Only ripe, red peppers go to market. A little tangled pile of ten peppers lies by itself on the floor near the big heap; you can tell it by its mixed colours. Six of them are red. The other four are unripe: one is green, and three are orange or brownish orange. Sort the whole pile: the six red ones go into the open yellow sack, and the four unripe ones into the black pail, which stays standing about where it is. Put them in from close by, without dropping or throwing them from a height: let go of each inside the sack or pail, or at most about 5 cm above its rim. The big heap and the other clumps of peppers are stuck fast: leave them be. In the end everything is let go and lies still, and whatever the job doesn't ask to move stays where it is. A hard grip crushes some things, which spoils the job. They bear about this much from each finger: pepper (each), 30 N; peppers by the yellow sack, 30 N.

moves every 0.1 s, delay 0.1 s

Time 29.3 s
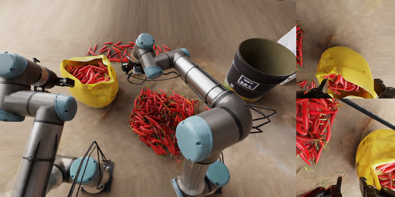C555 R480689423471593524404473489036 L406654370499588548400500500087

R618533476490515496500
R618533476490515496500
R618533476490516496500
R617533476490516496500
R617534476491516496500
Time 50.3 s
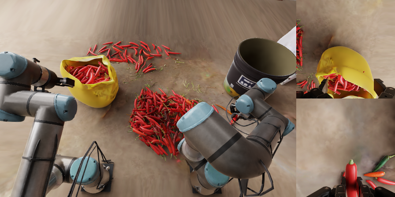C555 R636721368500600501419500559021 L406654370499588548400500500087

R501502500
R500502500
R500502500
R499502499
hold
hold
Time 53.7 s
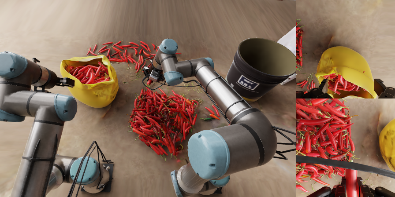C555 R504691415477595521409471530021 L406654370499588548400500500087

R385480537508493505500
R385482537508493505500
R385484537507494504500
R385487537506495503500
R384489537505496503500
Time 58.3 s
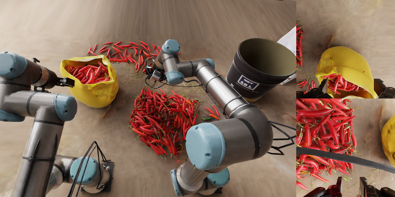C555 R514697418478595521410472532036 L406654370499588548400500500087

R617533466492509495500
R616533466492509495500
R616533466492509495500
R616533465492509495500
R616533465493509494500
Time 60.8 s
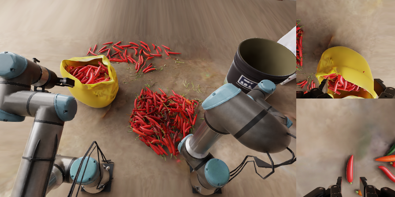C555 R650736378500600500421500561036 L406654370499588548400500500087

R498499501
R498499501
R498499501
hold
hold
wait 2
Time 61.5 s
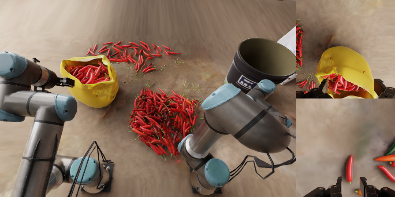C555 R650736379500600500421500561036 L406654370499588548400500500087

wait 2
R500508500
R501516500
R501533500
R500548499
R499552499
R499551499
R499542498
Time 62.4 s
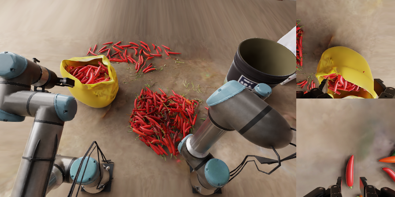C555 R650745379500600500421500561036 L406654370499588548400500500087

R499534498
R499524498
R499516499
R499510499
R499507499
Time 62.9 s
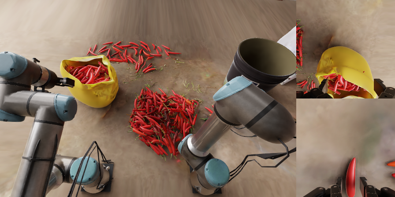C555 R650754379500600500421500561036 L406654370499588548400500500087

R499505499500500501481
R499504499500500501481
R499503499500500501481
R500502499
R500496500500500500489
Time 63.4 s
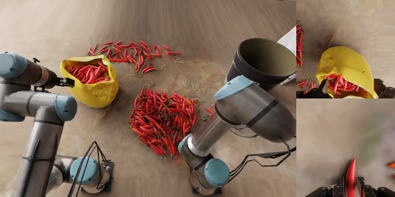C555 R650756379500600500421500561023 L406654370499588548400500500087

R500490500
R500476500
R500462500
R501443501
R501428501
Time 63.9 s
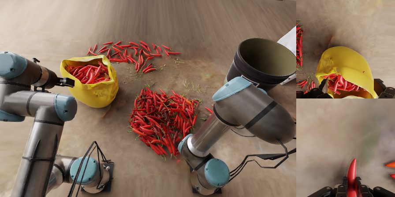C555 R650752378499600500421499561017 L406654370499588548400500500087

R501420501
R501416501
R500428500
R500440500
R500459500
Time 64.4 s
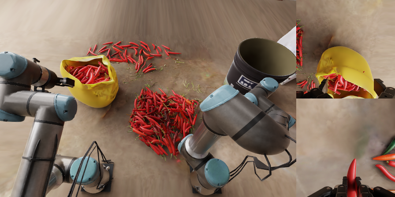C555 R650730379499600500421499561017 L406654370499588548400500500087

R500474500
R500485500
R500491500
R500495500
hold
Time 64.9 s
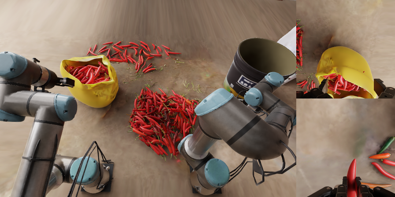C555 R650722378499600500421499561017 L406654370499588548400500500087

hold
R500502501
R500502500
R500503500
R500503500
R500503500
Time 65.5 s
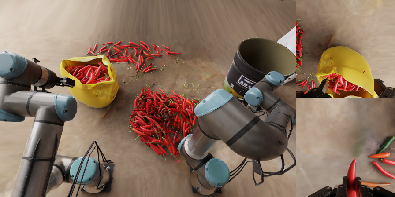C555 R650721379500600500421500561017 L406654370499588548400500500087

R500502500
hold
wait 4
R489497502
R478494504
R453489509
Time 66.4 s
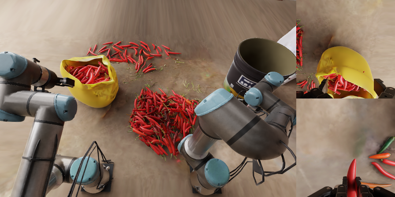C555 R649722379500600500421500561017 L406654370499588548400500500087

R431485512501499500500
R411481516501498501500
R398478518502497502500
R390476519502496502500
R386476519502495503500
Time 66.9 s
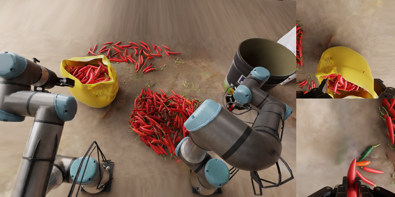C555 R629717383499600501420499560017 L406654370499588548400500500087

R383475519503494503500
R382475519503493504500
R382474520504493504500
R382473520504492505500
R382473520505492505500
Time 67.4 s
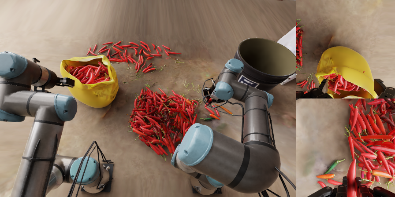C555 R594710390495600503417494555017 L406654370499588548400500500087

R382473520505492505500
R382474521505492505500
R381474521505492505500
R381474521505491505500
R381474521505491505500
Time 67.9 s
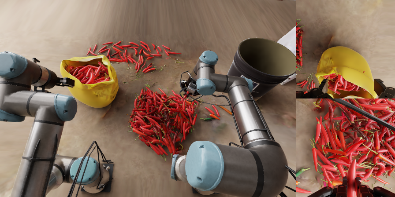C555 R559702397490599508413487547017 L406654370499588548400500500087

R381474521506491505500
R381473521506492505500
R381473521506492504500
R381473520506492504500
R381472520506492504500
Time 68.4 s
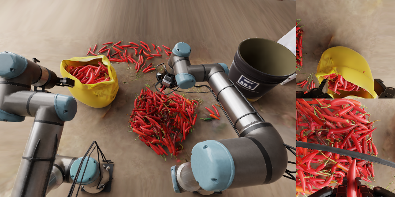C555 R523694404484598512410481538017 L406654370499588548400500500087

R381472520506492504500
R381471521506492504500
R381471521506492504500
R381470521506492504500
R382470521506492504500
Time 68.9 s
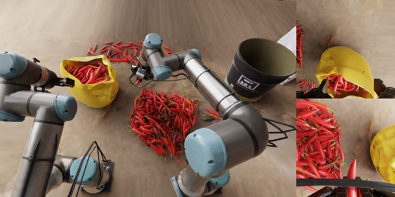C555 R488686411479596517408475529017 L406654370499588548400500500087

R382469520505493504500
R382470520505494503500
R382470520504495503500
R382471520503496502500
R382478519502497502500
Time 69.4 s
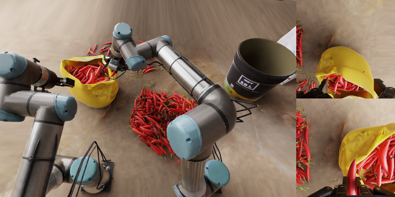C555 R453677418474595520407470521017 L406654370499588548400500500087

R382485519502497501500
R389508518
R397529516
R421548512
R443560508
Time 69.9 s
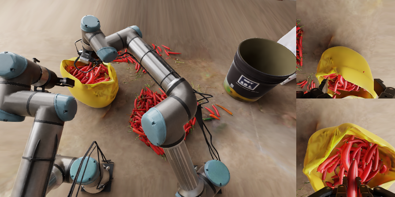C555 R419675425473594521407469518017 L406654370499588548400500500087

R465557505
R479549503
R489534501
R495523500
R497513500
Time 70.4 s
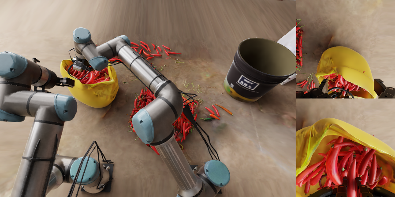C555 R408690427473594521407469518017 L406654370499588548400500500087

R499507500
R499504500
R499503500
R499502500
hold
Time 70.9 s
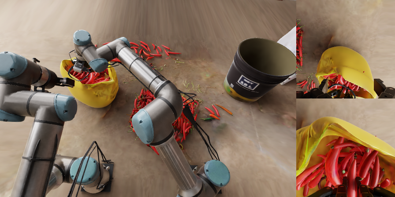C555 R407692427473594521407469518017 L406654370499588548400500500087

hold
hold
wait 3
R501498500500500500510
R501498500500500500510
R503488500500500500510
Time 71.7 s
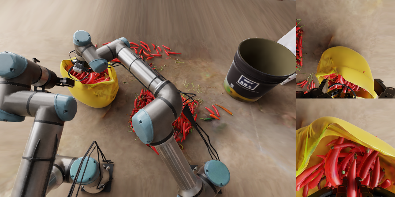C555 R407692427473594521407469518017 L406654370499588548400500500087

R505478500500500500510
R528469498500500500506
R550461496
R576470493
R596483490
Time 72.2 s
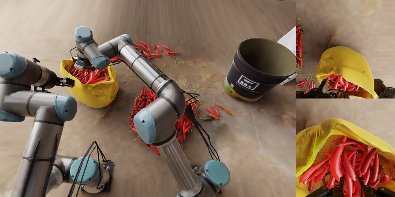C555 R413686426473594521407469518028 L406654370499588548400500500087

R608498489
R614510487500499499500
R617518487500498498500
R618523486499496497500
R619525486499495496500
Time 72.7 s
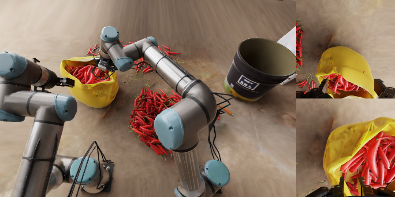C555 R444685423474594521406470518028 L406654370499588548400500500087

R619526486499493495500
R619527486499492494500
R618527486498491494500
R618527486498490493500
R618527486498490493500
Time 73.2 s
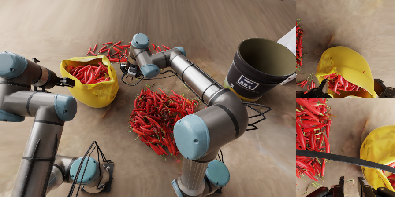C555 R480693419478596518404476511028 L406654370499588548400500500087

R618527486497490493500
R618528486497489493500
R618528486497489493500
R618528486497489493500
R618527486497489493500
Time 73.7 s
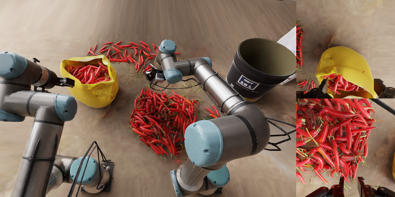C555 R515701416483598513401483501028 L406654370499588548400500500087

R618527486497489492500
R618528485496489492500
R618528485496489493500
R617530485496489493500
R617531485496489493500
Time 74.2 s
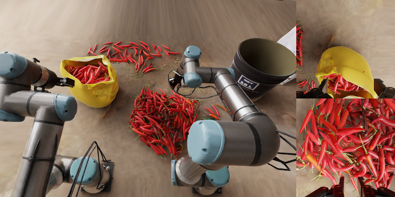C555 R551710412490599508401491490028 L406654370499588548400500500087

R616533486496490494500
R616534486496490494500
R615537486496491494500
R615539486496491495500
R612541487497493496500
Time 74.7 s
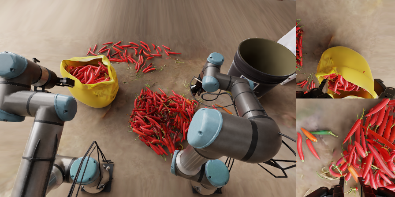C555 R586719408496600503402497480028 L406654370499588548400500500087

R609542487498494497500
R598539488498496498500
R587536489499497498500
R569529491
R553523492
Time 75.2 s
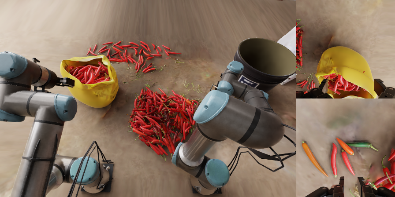C555 R617731404499600501403499475028 L406654370499588548400500500087

R535516495
R521510496
R511506497
R505504498
R502502499
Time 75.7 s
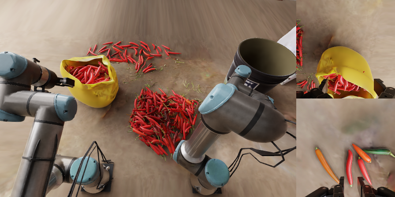C555 R628735403500600500403500474028 L406654370499588548400500500087

R500502499
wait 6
R500507500
R500515500
R500532500
R500546499
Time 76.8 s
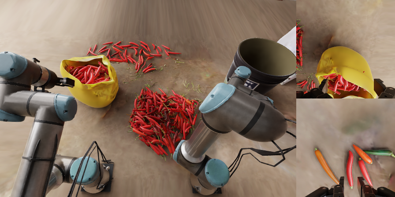C555 R628737402500600500403500474028 L406654370499588548400500500087

R500550499
R500550499
R500541499
R500532500
R500522500
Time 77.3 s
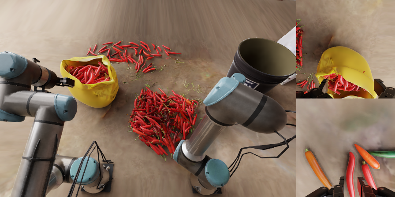C555 R628751402500600500403500474028 L406654370499588548400500500087

R500515500
R500509500
R500505500
R501503500500500500488
R501502500500500500488
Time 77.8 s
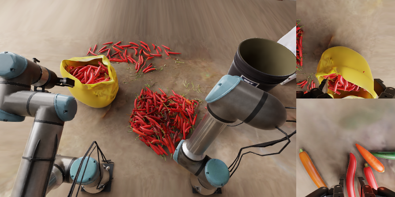C555 R628755402500600500403500474028 L406654370499588548400500500087

R500502500500500500488
R500501500
R500495500500500500493
R500490500
R500476500
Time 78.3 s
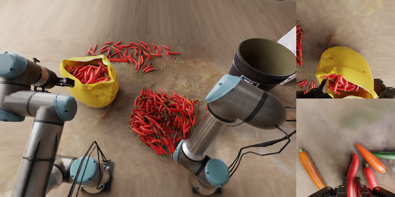C555 R628756402500600500403500474016 L406654370499588548400500500087

R501462501
R501443501
R501428501
R501420501
R500416500
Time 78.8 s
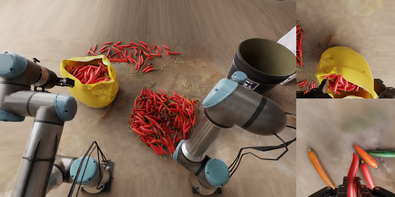C555 R628744402500600500403500474016 L406654370499588548400500500087

R500428500
R500441500
R500460500
R500474500
R500485500
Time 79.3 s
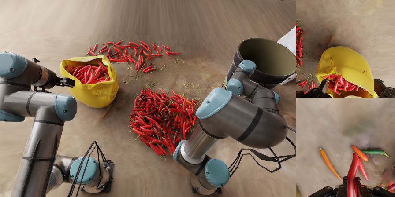C555 R628725402500600500403500474016 L406654370499588548400500500087

R500491500
R500495500
R500496501
R500497501
R500498501
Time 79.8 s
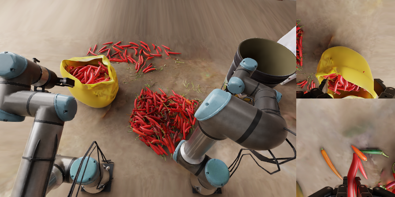C555 R628722402500600500403500474016 L406654370499588548400500500087

hold
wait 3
R489498501
R478496502
R453490506
R431485508500500501500
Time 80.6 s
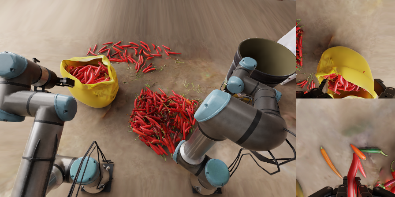C555 R626721403500600500403500474016 L406654370499588548400500500087

R410481511501500502500
R397477512
R389475513502501503500
R385473514503501504500
R382473514503501505500
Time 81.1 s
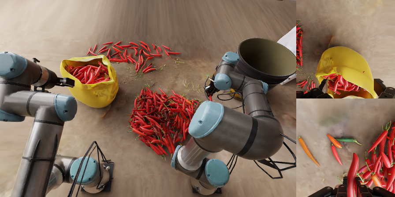C555 R600715407498600501403499474016 L406654370499588548400500500087

R381472514504501505500
R381472514504501506500
R380472514504502506500
R380473514504502506500
R380474514504502506500
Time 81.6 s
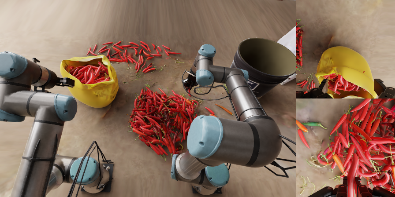C555 R564707412493600506403495475016 L406654370499588548400500500087

R380474514504502506500
R380473515504502506500
R380473515505501506500
R380473515505501506500
R380474515504501506500
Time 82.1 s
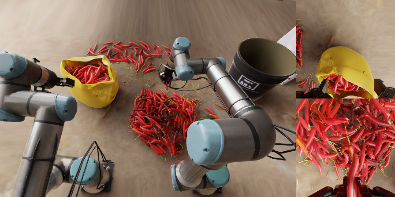C555 R529698417487599511403490477016 L406654370499588548400500500087

R380474515504502506500
R380475515504502506500
R379476515504502506500
R379478515504501506500
R379480515504501505500
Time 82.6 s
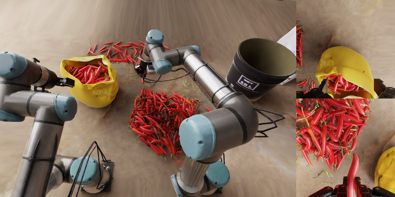C555 R493690423482597516404485478016 L406654370499588548400500500087

R379482515503501505500
R379484515503501504500
R379487515502501503500
R378489515
R380497514
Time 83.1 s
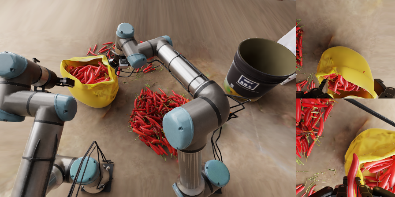C555 R456684428477595519404482478016 L406654370499588548400500500087

R383505514
R400519511
R417532509
R443537506
R464538504
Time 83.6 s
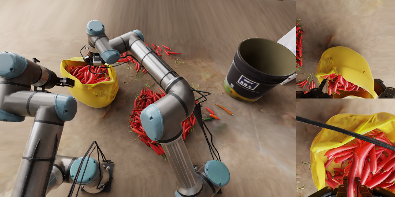C555 R424686433476595520404481478016 L406654370499588548400500500087

R480530502
R489520502
R495512501
R498508501
R499505501
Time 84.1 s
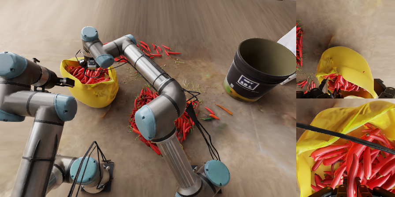C555 R417693433476595520404481478016 L406654370499588548400500500087

R500504500
R500504500
R500503500
R500502500
hold
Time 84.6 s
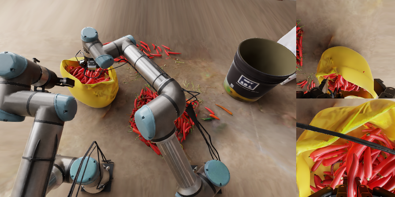C555 R417694434477595520404481478016 L406654370499588548400500500087

hold
hold
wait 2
R500499500500500500510
R500498500500500501510
R502488500500500501510
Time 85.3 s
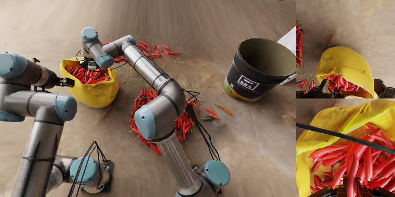C555 R417695434477595520404481478016 L406654370499588548400500500087

R504478500500500501510
R526467497501500500506
R548457494
R574465489
R594476486
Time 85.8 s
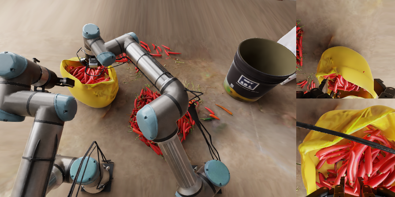C555 R422688433477595520404481478026 L406654370499588548400500500087

R606490484500499500500
R613501482500498499500
R616509481499497498500
R617514480499495497500
R618517480499494496500
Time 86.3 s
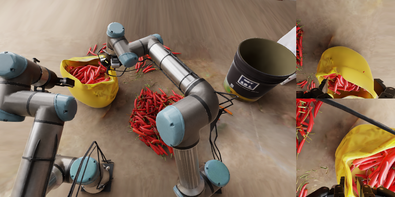C555 R453685428477595520404482477026 L406654370499588548400500500087

R618518480499492495500
R618519480498491494500
R618519480498490493500
R618519480497489493500
R618519480497489493500
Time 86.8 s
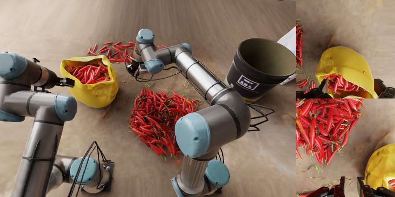C555 R488690422481597516406487470026 L406654370499588548400500500087

R618520480497489493500
R617521480497488493500
R617524480497488493500
R616527480497488493500
R615531480496488493500
